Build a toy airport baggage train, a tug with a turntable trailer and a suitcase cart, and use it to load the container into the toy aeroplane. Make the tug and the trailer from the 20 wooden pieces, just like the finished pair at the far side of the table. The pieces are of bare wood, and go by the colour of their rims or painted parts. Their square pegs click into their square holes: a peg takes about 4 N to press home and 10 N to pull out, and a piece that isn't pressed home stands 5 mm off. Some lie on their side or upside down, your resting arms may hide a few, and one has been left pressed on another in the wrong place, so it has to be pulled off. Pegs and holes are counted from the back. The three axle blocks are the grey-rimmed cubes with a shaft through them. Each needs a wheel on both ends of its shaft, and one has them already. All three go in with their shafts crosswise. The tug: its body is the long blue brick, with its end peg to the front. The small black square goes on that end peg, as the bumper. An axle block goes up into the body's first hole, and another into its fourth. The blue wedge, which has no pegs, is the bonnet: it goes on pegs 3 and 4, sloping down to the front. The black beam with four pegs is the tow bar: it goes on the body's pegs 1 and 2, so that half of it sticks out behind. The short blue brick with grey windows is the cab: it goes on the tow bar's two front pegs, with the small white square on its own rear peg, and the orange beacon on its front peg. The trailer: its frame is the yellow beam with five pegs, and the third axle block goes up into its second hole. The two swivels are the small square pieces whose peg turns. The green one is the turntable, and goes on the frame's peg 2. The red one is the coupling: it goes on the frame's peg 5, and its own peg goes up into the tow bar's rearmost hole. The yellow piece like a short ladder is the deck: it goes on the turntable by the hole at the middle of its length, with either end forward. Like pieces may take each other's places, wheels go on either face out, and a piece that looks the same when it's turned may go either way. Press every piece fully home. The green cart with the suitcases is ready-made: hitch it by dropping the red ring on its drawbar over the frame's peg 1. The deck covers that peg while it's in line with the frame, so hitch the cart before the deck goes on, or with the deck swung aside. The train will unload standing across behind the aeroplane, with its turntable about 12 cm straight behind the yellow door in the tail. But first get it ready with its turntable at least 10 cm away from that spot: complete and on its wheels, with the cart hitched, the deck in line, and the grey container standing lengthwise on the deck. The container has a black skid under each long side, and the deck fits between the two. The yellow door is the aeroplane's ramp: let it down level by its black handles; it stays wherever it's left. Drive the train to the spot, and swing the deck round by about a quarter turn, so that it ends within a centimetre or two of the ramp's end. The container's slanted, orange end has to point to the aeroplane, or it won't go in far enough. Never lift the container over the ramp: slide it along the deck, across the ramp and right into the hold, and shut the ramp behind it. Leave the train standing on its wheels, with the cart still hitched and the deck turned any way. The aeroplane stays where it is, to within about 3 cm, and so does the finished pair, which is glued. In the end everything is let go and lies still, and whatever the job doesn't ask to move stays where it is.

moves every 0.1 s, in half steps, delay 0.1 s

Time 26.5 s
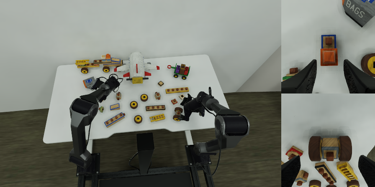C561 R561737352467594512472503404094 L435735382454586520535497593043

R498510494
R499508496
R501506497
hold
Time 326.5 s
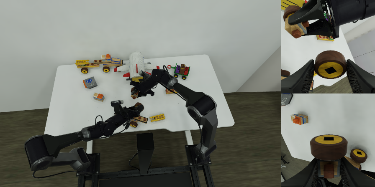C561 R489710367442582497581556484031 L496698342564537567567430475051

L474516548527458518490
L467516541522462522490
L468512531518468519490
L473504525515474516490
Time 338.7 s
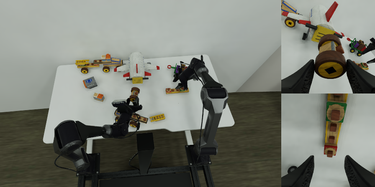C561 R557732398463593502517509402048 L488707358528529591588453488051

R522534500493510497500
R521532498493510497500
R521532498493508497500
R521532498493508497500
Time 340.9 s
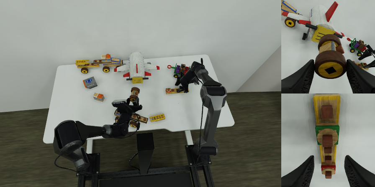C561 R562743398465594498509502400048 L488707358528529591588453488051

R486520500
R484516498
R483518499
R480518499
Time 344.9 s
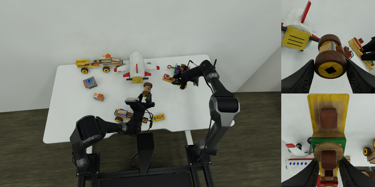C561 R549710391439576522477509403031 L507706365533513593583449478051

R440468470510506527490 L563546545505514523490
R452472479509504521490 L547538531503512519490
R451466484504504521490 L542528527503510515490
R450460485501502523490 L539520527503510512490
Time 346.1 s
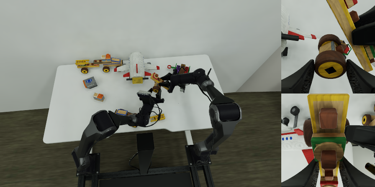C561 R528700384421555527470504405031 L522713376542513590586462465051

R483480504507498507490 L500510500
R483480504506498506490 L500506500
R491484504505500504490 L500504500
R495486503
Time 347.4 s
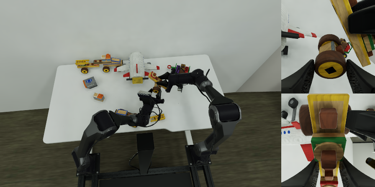C561 R524698384419551529470506405031 L522714376542514589586463465051

R498496501
R500496500
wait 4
R497506502502500499490
R495512503503502498490
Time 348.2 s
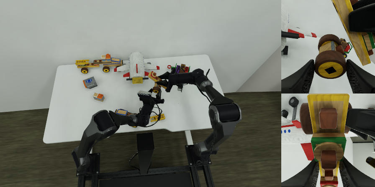C561 R524698384419551529470506405031 L522714376542514589586463465051

R494516506503504498490
R496522508503506498490
R498522504501506497490
R497522502
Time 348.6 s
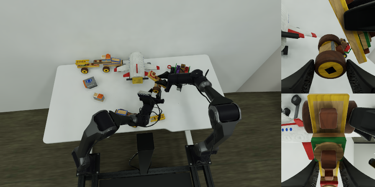C561 R524698385420550532469510406031 L522714376542514589586463465051

R497522502
R497520499
R499520498
R501520497
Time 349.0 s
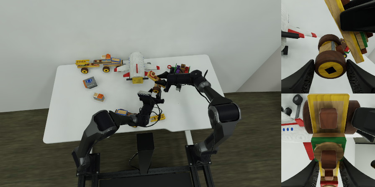C561 R523698386420550534468511406031 L522714376542514589586463465051

R502520499
R502520499
R502516499
R501510497
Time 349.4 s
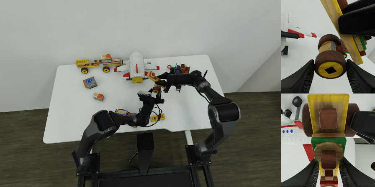C561 R523700386420551533467510406031 L522714376542514589586463465051

R500504500
R500502500
hold
hold
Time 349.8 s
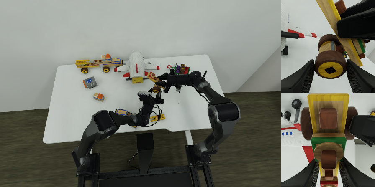C561 R523701386421551533467510406031 L522714376542514589586463465051

hold
R501500497
hold
R499502498
R496504501
R494506502
R492508503
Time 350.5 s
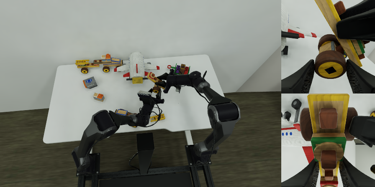C561 R523701386421551533467510406031 L522714376542514589586463465051

R494508502
R497504499
hold
hold
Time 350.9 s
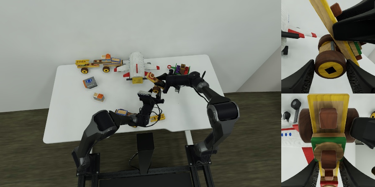C561 R522702386421551533467510406031 L522714376542514589586463465051

hold
R493510493496498501490 L506482498502500496490
R487518487493494500490 L512464497507502493490
R487518487493494500490 L512466497506502494490
R490514488494494502490 L511468498506502494490
R490512488494494502490 L511468498507502496490
R490510488494494502490 L509466499508500494490
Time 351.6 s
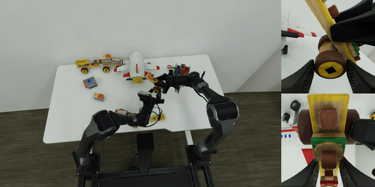C561 R522703386421552533467509406031 L522714376543515589586463465051

R490508488494494502490 L511466498508500494490
R490508488494494502490 L511466498507502493490
R490508488496496501490 L511466498507502493490
R491506487496496501490 L509468499507502493490
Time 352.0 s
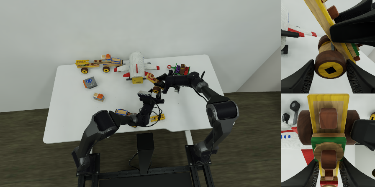C561 R522704386421552532467509406031 L522714376542515589586463465051

R492504488 L509468499507500493490
R492504488 L506472498507500496490
R493504490 L503476501505500497490
R492504488 L503478501505500497490
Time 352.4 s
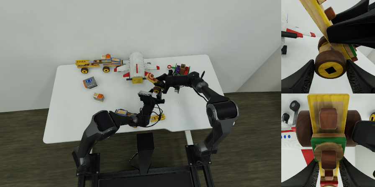C561 R522703386421551532468509406031 L523714375543515589586463465051

R492504488 L503478501505500497490
R492506488 L503480501
R493506490 L503480501
R499496498500498500490 L497504499498500501490
R504486507503500501490 L490532499494498506490
R509480513506504501490 L484552498489498509490
R513478520507506500490 L481570496484498513490
R516478521507506500490 L481580496483498514490
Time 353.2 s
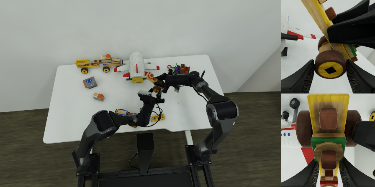C561 R521702386420551532468509406031 L522713376542513590586463465051

R516478521507506500490 L481578496483498514514
R515480519507506500490 L482578495483500514514
R515482519507506500490 L482578495481500515511
R516480521509506499490 L478582495481498515500
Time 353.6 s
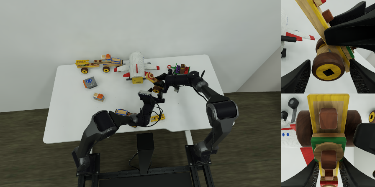C561 R521703386419551531469508405031 L523712376543512590586463464063

R516478521509508499490 L476586497478496514500
R516476521509508499490 L475586495478496514500
R516480521509508499490 L473578484480498513500
R515482516507506500490 L473560477483498511500
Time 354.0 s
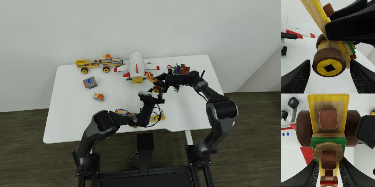C561 R521702387420550531469509405031 L522715375543515589586464465063

R512488511506506498490 L479534476490498507500
R508492509 L483518482495498503500
R502496503 L489506483
L487498484
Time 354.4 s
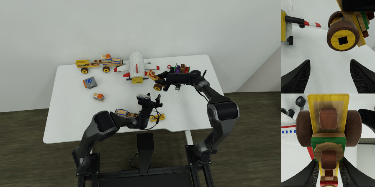C561 R523700389421550535466512407031 L520721372542522588588466467064

L487496484
L486496483
L486496483
L487498487
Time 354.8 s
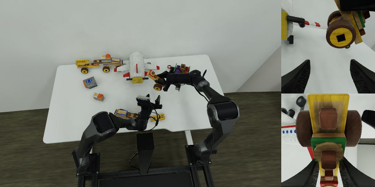C561 R523700389421550536466512407031 L519720369542522588588466466064

L488498493
L489500498
L490500499
L493500500
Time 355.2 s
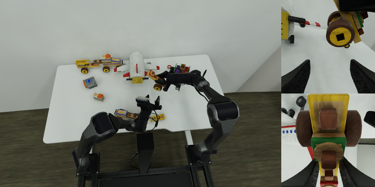C561 R523700389421550536466512407031 L518720368542522588588466466064

L493500500
L493500500
L494500499
hold
hold
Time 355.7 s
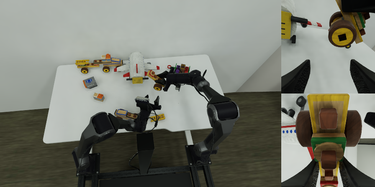C561 R523700389421550536466512407031 L517720368541522589588466467064

hold
hold
L502480503501500497485
L503460505502500496485
L504466509498508508493
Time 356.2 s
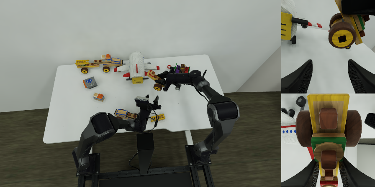C561 R523700389421550536466512407031 L517718368541521589588465468053

L508484512492514520500
L508502512488522532500
L507510510487528538500
L504512507488532539500
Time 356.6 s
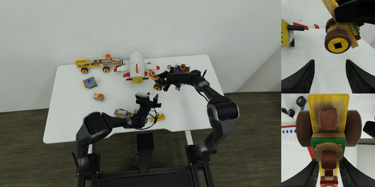C561 R523700389421550536466512407031 L517715369545529585588472463049

L506510501488534539500
L503508498489536538500
L502506492491538537500
L497506488492540534500
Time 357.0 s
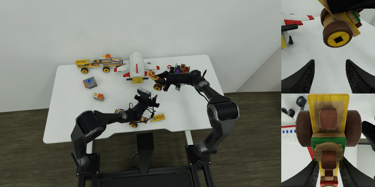C561 R523700389421550536466512407031 L517717370551545574585487449049

L494506487492540532500
L490498488495540532500
L486492490499540532500
L491500479495538525500
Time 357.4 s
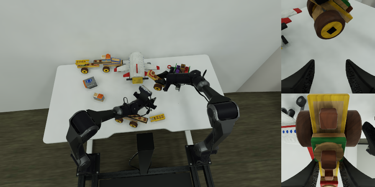C561 R523700389421550536466512407031 L515717368556557560574499432049

L498512465486534519500
L493508468489534519500
L485498474495538525500
L477492477498540526500
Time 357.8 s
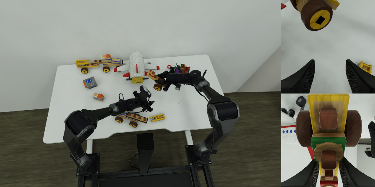C561 R523700389421550536466512407031 L513719363559566546559503419049

L471492474498542526500
L470496465497546524500
L469496460495548522500
L468496459497550521500
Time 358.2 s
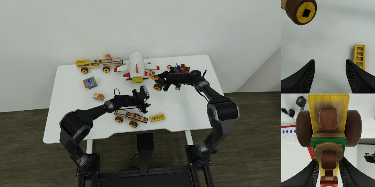C561 R523700389421550536466512407031 L508718359559575531539508408049

L467494457495548518500
L466494455494548516500
L464494452494550516500
L464496449493550514500
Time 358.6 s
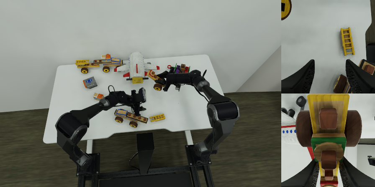C561 R523700389421550536466512407031 L502717351556582512510508401049

L464496449492552513500
L467502450492550513500
L471504452491546511500
L476504463493536507500
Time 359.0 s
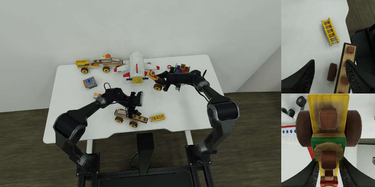C561 R523700389421550536466512407031 L497717345553585497487504401049

L487510473493526504500
L496516479493520504500
L500518481493516504500
L501522483492514503500
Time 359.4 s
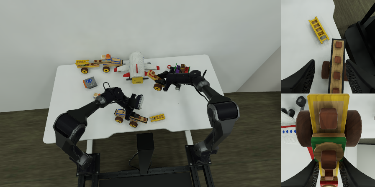C561 R523700389421550536466512407031 L495718341550586489474502403049

L501520483492512503500
L504522481491512504500
L505522478491512504500
L504518481491510504500
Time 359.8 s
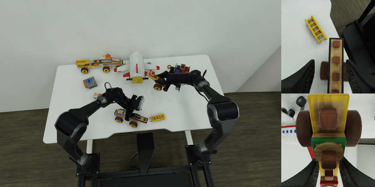C561 R523700389421550536466512407031 L496720341549586486470502404049

L502512484492508503500
L498510487492506503500
L499508488494506502500
L499508488494506502500
L499508488494506502500
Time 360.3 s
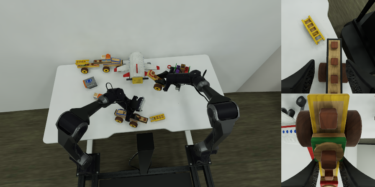C561 R523700389421550536466512407031 L496721340548586485469501405049

L499506491494504502500
L501502494
hold
hold
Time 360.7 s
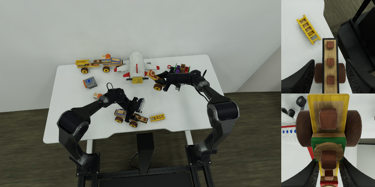C561 R523700389421550536466512407031 L496722338547586481467498406049

hold
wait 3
L507516496
L513526494
L514534493
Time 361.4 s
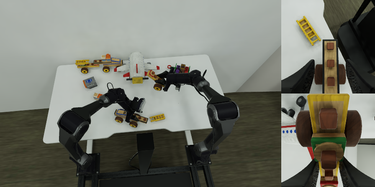C561 R523700389421550536466512407031 L497722338547586480466497406049

L509528496
L508526497
L506522498
L506522498
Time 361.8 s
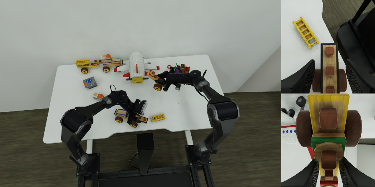C561 R523700389421550536466512407031 L499726336547586480466497406049

L506522498
L506522498
L506524498
L503520501
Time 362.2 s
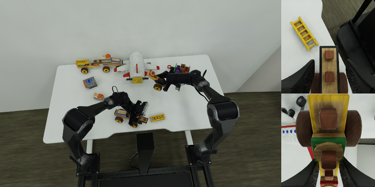C561 R523700389421550536466512407031 L500729336547586480466497406049

L500514500
L498508501
L497508502
L496508501
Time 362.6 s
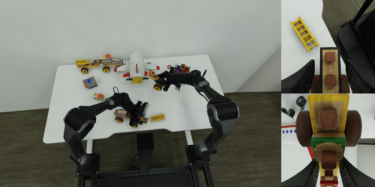C561 R523700389421550536466512407031 L501730336547586480466497406049

L496506501503500501460
L497506502503500501460
L498502501502500499466
L498502501502500499470
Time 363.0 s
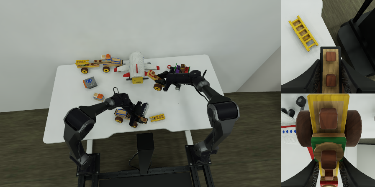C561 R523700389421550536466512407031 L501731336547586480466497406031

L498502501502500499470
L498502501501500502470
hold
hold
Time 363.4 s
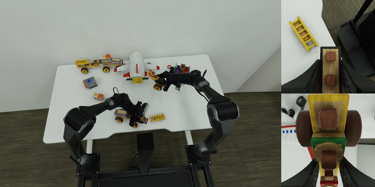C561 R523700389421550536466512407031 L501731336548586481466498406031

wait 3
R498478501504496502490 L500500500
R498454504509494503490 L502498499499500498490
R489452502511486498490
R486462500510478493490
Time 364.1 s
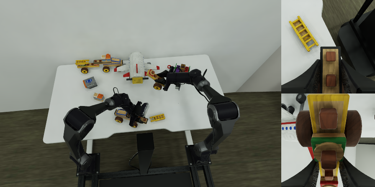C561 R522697389420549535468515406031 L501731336547586481466498406031

R488512496499482484490
R489558495489488476490
R492584496482494473490
R497590495482498466490
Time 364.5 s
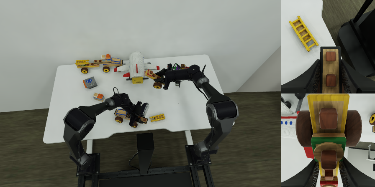C561 R520698388421555528478517404031 L501731336547586481466498406031

R499590496484500461490
R503586483484496461490 L501478502
R508584473482492462490 L502456503
R510566475486492471490 L503452505
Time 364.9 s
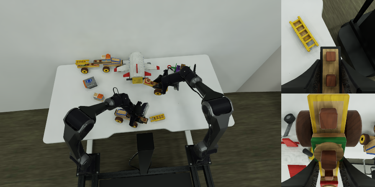C561 R520712384434572519485511402031 L501730336547586480466497406031

R513562472487490473490 L512444533502488499490
R514566467484488472490 L518442560503480498490
R514564467485490474490 L520446566505478497490
R516568466486488471490 L520458573503476498490
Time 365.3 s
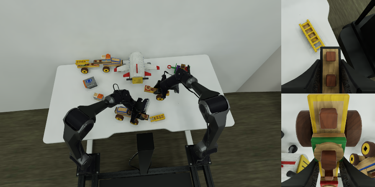C561 R521721380444583510493507400031 L503725341549586483472497404031

R518570466487486470490 L520466578500474500490
R518570466488486472490 L519470576500474500490
R512566475493486476490 L516472576502474499490
R506558484497486481490 L513476570502474499490
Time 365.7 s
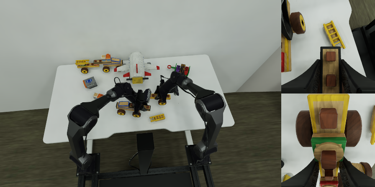C561 R523731375456590501501502400031 L506722353550586491486498401031

R500550493502488484490 L513478566502476499490
R501540497504490488490 L510478556502480499490
R502528499502494492490 L508482545502484499490
R504520499501496494490 L505486537503488498490
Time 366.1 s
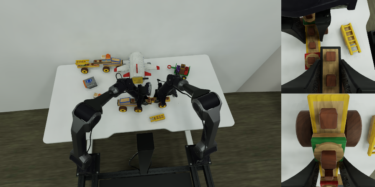C561 R523736373463593498508501400031 L508722362551586496498497400031

R506516501 L504488531503490498490
R504514502 L503486529503492498490
R504514499 L504484528503492498490
R504514499 L504482528505490497490
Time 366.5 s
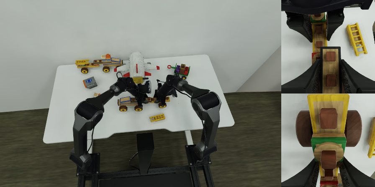C561 R523737373463593498509502400031 L508724366550586497502496400031

R503510501 L504482528505490497490
R502506499 L504482528505492497490
L505480526507494496490
L503476519508496497490
